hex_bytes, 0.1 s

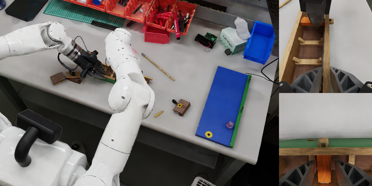R -50 1143 756, 9 99 11, -94 4 34, 27. L -167 1147 769, 67 71 -24, -34 0 -94, 9. Camera 1181, 0 86 51, 100 0 0

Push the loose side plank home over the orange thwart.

8008008008008008009968017EA801800800800FFF
